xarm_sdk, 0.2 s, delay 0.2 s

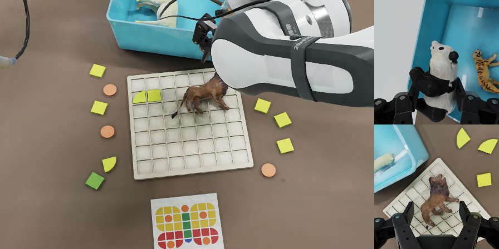R 509 -25 85, 9 17 -98, -52 -83 -19, 72. L 809 103 173, 50 -18 -85, -87 -17 -47, 49. Camera -2 1 860, 46 3 -89, 7 -100 0
right.set_servo_cartesian([509.1, -24.7, 84.9, -169.1, 0.7, -31.9])
right.set_gripper_position(700)
left.set_servo_cartesian([808.7, 102.9, 172.7, -151.1, -13.6, -86.6])
left.set_gripper_position(472)

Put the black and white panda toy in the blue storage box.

right.set_servo_cartesian([511.0, -22.1, 83.8, -169.1, 0.8, -31.7])
left.set_servo_cartesian([829.7, 98.9, 64.8, -152.2, -12.0, -89.7])
left.set_gripper_position(80)
